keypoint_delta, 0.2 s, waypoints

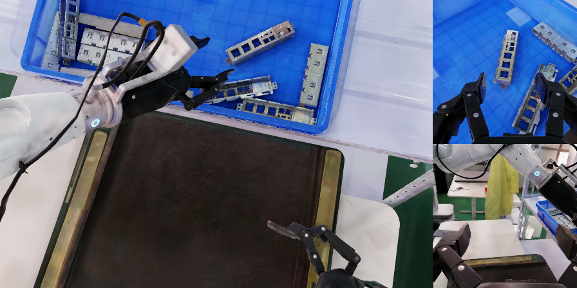R 38 669 59, -91 9 41, 41 -8 91, 94. L 1 801 398, 65 52 55, 61 8 -79, 59. Camera 1207, 0 95 30, 100 0 0

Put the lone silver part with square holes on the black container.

L522508522494506506481506507
